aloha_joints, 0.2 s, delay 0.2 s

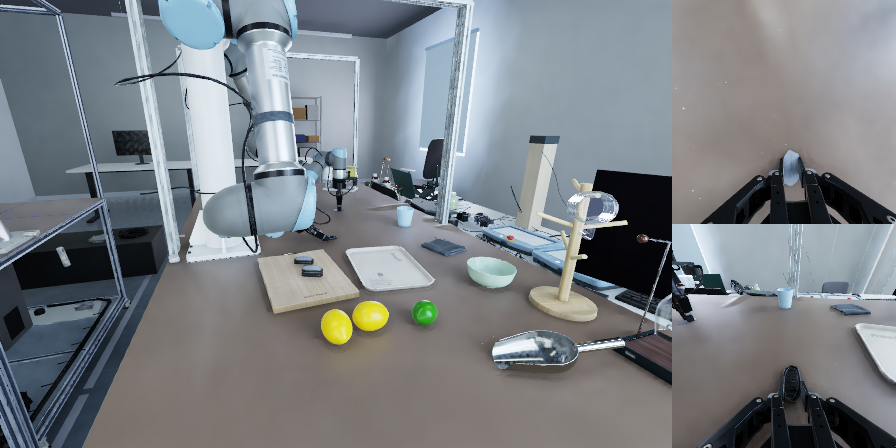R joints 4 -61 83 -53 39 71, 384 -65 16, 81 13 -57, 15 -99 -1, 29. L joints -49 -120 -73 -113 -122 -34, 588 356 13, 0 0 -100, -32 -95 0, 25. Camera 49 -1247 464, 29 91 -31, 95 -31 0
[-0.853, -2.094, -1.268, -1.967, -2.129, -0.586, 0.28, 0.068, -1.056, 1.457, -0.928, 0.677, 1.238, 0.33]

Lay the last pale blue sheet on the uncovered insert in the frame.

[-0.868, -2.080, -1.335, -1.906, -2.138, -0.570, 0.00, 0.068, -1.056, 1.457, -0.928, 0.677, 1.238, 0.00]
